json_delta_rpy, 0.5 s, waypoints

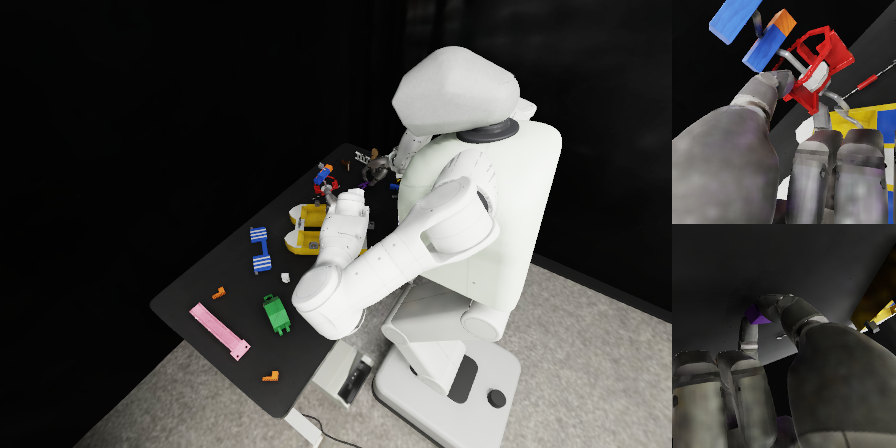R 437 -341 24, 20 35 -91, -86 51 1, 10, tips -40 -86 193, -40 -103 193, -24 -79 96, -4 -83 91, 16 -88 80. L 418 11 233, 68 -73 5, -9 -15 -98, 30, tips -45 75 197, -45 115 197, -25 76 100, -5 79 94, 14 83 85. Camera -22 656 935, 36 -57 -74, -84 -54 0

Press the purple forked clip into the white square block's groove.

{"right": {"position": {"x": 1.3, "y": -1.0, "z": 8.7}, "rotation": {"roll": 0.0, "pitch": -0.2, "yaw": 0.1}, "grip": 0.00, "thumb": {"thumb_x": -0.1, "thumb_y": 0.1, "thumb_z": 0.1}, "ring": {"ring_x": 0.1, "ring_y": 0.1, "ring_z": 0.1}, "little": {"little_x": -0.1, "little_y": -0.1, "little_z": -0.1}}, "left": {"position": {"x": 0.1, "y": 0.0, "z": 0.1}, "grip": 0.16, "thumb": {"thumb_x": -0.1, "thumb_y": -0.3, "thumb_z": 0.1}}}
